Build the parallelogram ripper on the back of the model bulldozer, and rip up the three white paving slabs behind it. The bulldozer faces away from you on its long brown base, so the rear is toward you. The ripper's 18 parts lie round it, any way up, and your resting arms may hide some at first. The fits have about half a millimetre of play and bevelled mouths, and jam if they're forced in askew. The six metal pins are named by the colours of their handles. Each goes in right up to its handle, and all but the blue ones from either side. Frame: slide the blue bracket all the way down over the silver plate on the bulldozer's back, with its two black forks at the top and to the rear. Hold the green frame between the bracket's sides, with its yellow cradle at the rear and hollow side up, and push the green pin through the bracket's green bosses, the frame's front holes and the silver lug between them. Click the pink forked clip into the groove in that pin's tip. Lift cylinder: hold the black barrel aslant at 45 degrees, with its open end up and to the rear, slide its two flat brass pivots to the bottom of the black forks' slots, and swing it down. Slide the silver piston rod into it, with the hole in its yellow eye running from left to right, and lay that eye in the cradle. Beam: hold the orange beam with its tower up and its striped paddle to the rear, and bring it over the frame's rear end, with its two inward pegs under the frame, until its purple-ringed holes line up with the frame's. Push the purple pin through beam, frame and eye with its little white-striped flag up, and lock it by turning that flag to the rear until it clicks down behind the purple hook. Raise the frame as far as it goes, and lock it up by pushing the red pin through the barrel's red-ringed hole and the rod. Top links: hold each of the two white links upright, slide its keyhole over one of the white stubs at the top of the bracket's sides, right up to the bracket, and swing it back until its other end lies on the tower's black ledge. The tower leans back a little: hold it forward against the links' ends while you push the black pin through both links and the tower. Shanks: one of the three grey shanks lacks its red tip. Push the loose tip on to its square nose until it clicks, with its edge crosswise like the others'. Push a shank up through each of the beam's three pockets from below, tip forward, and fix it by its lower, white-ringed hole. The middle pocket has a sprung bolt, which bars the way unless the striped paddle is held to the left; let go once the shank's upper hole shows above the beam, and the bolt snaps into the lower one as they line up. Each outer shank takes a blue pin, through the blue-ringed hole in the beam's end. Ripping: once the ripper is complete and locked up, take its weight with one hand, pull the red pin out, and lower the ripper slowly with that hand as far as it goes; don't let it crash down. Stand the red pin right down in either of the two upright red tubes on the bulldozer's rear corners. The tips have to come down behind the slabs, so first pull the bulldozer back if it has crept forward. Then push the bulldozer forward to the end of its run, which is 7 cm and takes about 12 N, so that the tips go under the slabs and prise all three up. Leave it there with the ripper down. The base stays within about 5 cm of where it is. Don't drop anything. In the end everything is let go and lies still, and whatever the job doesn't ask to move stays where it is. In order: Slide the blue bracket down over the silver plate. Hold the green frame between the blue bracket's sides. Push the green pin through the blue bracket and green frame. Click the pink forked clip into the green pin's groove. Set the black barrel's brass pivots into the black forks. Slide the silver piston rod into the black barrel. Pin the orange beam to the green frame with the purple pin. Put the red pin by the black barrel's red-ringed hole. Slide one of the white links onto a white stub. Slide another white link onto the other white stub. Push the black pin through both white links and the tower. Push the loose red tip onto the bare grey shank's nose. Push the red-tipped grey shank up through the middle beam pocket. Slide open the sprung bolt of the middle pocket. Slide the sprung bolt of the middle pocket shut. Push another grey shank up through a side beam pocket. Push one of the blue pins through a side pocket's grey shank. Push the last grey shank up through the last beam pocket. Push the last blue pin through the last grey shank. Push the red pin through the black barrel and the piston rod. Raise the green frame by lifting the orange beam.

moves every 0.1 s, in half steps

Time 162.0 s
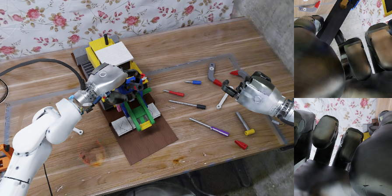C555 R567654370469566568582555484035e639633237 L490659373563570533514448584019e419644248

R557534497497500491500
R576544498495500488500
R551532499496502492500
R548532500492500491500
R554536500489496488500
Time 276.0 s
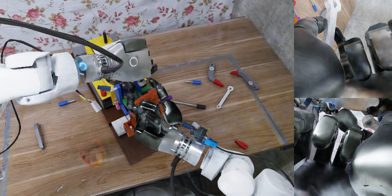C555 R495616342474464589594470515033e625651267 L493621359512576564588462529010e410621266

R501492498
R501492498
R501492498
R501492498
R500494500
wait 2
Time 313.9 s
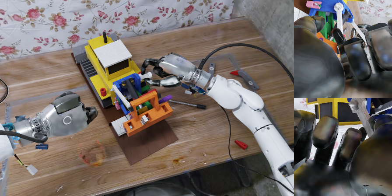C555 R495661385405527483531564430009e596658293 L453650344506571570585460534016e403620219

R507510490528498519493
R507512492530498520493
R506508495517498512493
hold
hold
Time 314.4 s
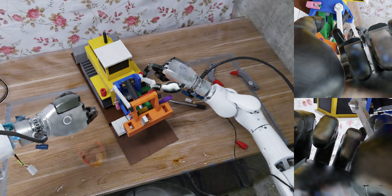C555 R496663384403520485525577441009e594657297 L453650344506571570585460534016e403620219

hold
hold
hold
R504504501506496506493
R506508500512492514493
R504508499516494515493
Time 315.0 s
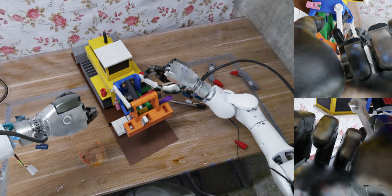C555 R497664383402514484521582447009e593655301 L453650344506571570585460534016e403620219

R502508501519498512493
R499506502511500505493
R499502502
hold
hold
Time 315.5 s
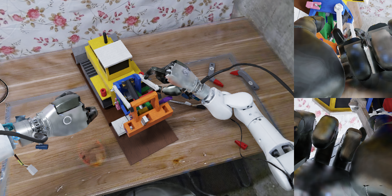C555 R497664383402511484518586453009e592653305 L453650344506571570585460534016e403620219

R499502502500500500514
R502502501500500500509
R501502503501500498517
R501502504500500500512
R501498503500500500507
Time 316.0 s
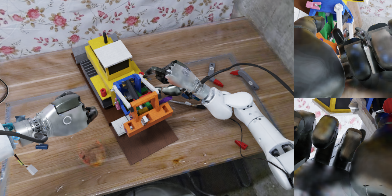C555 R497665383402512483518586453025e592653305 L453650344506571570585460534016e403620219

hold
hold
hold
hold
R528496504498502499500
R552490508496504499500
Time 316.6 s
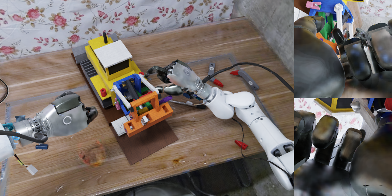C555 R500664384402512484518586452025e594654303 L453650344506571570585460534016e403620219

R554484508488514490509
R541480502481520481509
R536486490479522479505
R534494485479522481500
R536504486479522481500
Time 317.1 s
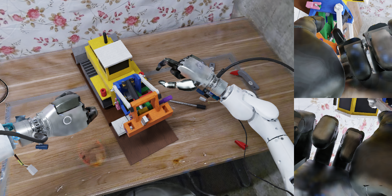C555 R510660386403526498521573435033e602660284 L453650344506571570585460534016e403620219

R537508488477522480500
R541514490477524480500
R543514490479524481500
R543518488478522483500
R545518491478522483500
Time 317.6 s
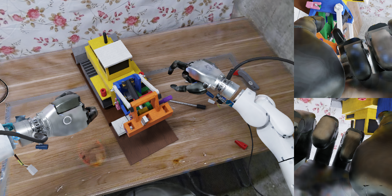C555 R521665385411544510518554418033e605663267 L453650344506571570585460534016e403620219

R544518493477524480500
R544516495477524480500
R540512493478522483500
R542512494480522483500e500500485
R541514496478522483500e500500494
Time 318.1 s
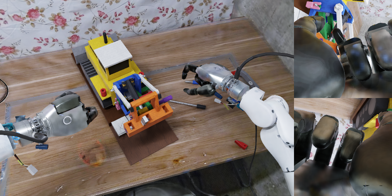C555 R531670384421560516508536407033e605663260 L453650344506571570585460534016e403620219

R538516493479522481500
R533520494479522481500
R528524496478520483500
R522540496479520485500
R521552498479520485500
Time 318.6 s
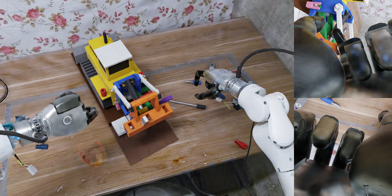C555 R544680384439577517491515402033e602664263 L453650344506571570585460534016e403620219

R506538495486512491500
R501544498490508493500
R504560499488510490500
R506572495484512491500
R497546495489508496500
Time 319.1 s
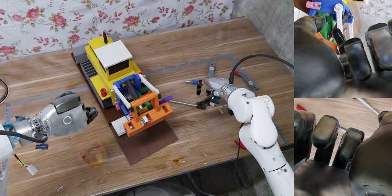C555 R546693383448584515483506402033e599665265 L453650344506571570585460534016e403620219

R495536496492506498500
R498536499493506496500
R499536497493504496500
R497530497494504498500
R498524499496504499500
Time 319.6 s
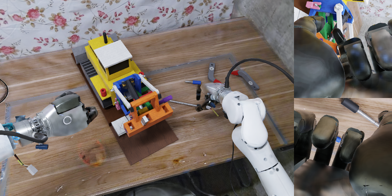C555 R547700383452587513478502402033e597666266 L453650344506571570585460534016e403620219

R496520499496502499500
R496516499496502499500
R498516499
R496516499496502499500
R498516499496504499500
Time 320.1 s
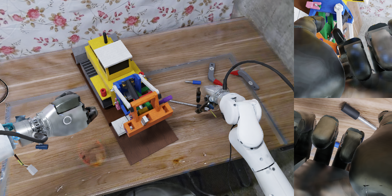C555 R548704383453588512476501403033e596666266 L453650344506571570585460534016e403620219

R494510498
R495506496e505498504
R496502499e507498504
hold
hold
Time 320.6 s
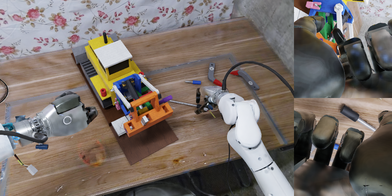C555 R548705383454588512475500403033e596666267 L453650344506571570585460534016e403620219

hold
hold
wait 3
R519514512
R539530524
R553534531
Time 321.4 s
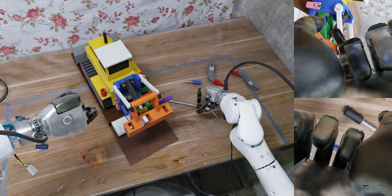C555 R551709386452587511476499403033e597665268 L453650344506571570585460534016e403620219

R550530528
R539524523
R522524517
R509522511501500496500
R501518509
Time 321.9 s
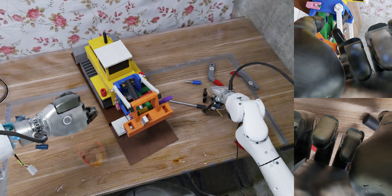C555 R557715390454588512475500403033e599665269 L453650344506571570585460534016e403620219

R494516505
R491514503
R489514501
R489512501
R491508501500500500488
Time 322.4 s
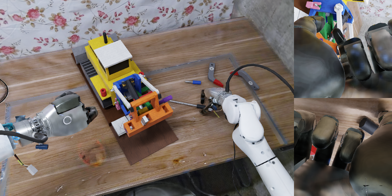C555 R555718391454588512476500403031e598665270 L453650344506571570585460534016e403620219

R492506504500500500488
R495506503500500500492
R499504502
R498504499500500500479
R501504498500500500480
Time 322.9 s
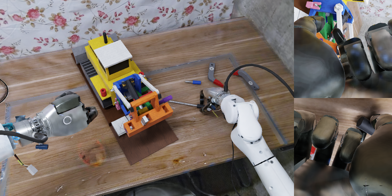C555 R555718391454588512476501403013e597665270 L453650344506571570585460534016e403620219

R501502498500500500489
R501502498500500500489
R501502498500500500489
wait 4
R501476498
R501452498
R500430506
R503424511
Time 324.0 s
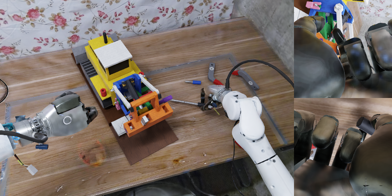C555 R554711390454588510476499403013e598665271 L453650344506571570585460534016e403620219

R503448511
R503474509
R503490505
R503492505
R503492505
R503492505
R501494504
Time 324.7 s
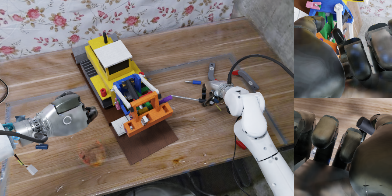C555 R554707391454588512476500403013e598664272 L453650344506571570585460534016e403620219

R501496503
hold
hold
hold
hold
R496486499508494502490 L525484506500500500484
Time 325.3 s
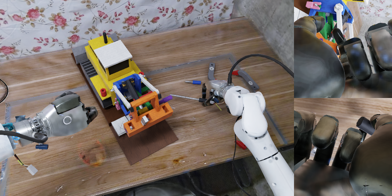C555 R554706391454588513476501403013e599664271 L454649344505571570585460535009e403620220

R490474497516490503490 L549466511500500500484
R492472493518488503490 L564456511
R491476489518486503490 L567474512
R494476492518486501490 L573494514e509530540
R495476490518488501490 L579504514e512536543
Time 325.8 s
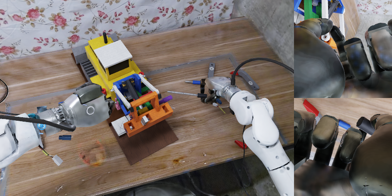C555 R552698391449583522486517403013e604664265 L468645347504572570585460535000e403623227

R497486491510492501490 L556500507
R495488490510492501490 L556498509
R492478493516488503490 L563504513
R492474493518486503490 L580504512
R498488493510492501490 L556502507
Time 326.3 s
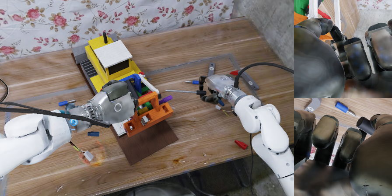C555 R550692390445579528494530405013e608662259 L483646350505571570585460535000e406630236

R496488492510492501490 L554506508
R492478493516488503490 L561516513
R492472493520486502490 L576522511
R498488493510492501490 L553514506
R496488492510492501490 L537532503
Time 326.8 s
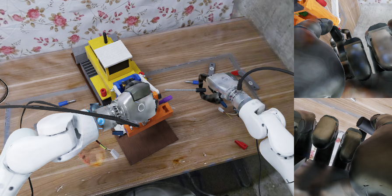C555 R548686390441574533501541409013e612660256 L495650353505571570585460534000e411636243

R492478493516490503490 L529552507
R490476493518488501490 L537572501
R496490492510492501490 L526550498
R494484494514488502490 L514524496
R490470493524484503490 L503504499
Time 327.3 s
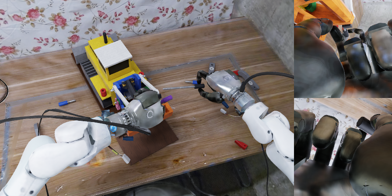C555 R545678389435566538508556417013e615658254 L501659353505571570585460534000e415641243

R490462493528480504490
R490466491526480504490
R492466493527482502490
R489464495529482503490
R495484496516488503490
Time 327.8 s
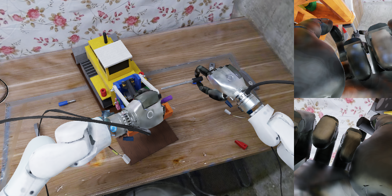C555 R542667387426553542518575436013e620656255 L501660353506571570585460534000e415641242

R496486499512490502490
R492478498516488503490
R492474498518488501490
R498490499510494501490
R498492499508494502490
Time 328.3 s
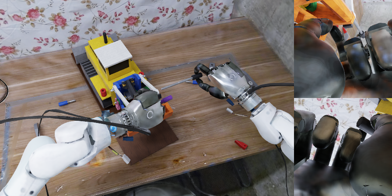C555 R540662387422547542521582447013e622655258 L501660353506571570585460534000e415641242

R496490499508494500490
R496490501508494500490
R494488498508494500490
R494490498508494500490
R494490498508492502490
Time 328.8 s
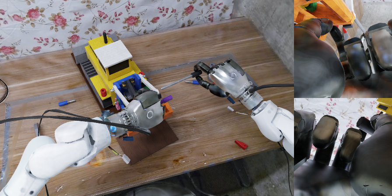C555 R539658386419542541522587455013e622654261 L501660353506571570585460534000e415641242

R496496499506494502490
hold
R497506497
R497506497
R497506497
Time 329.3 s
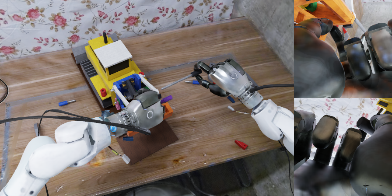C555 R539658386419541541523587457013e623654262 L501660353506571570585460534000e415641242

R498504499
hold
hold
hold
L497500510
L493500517
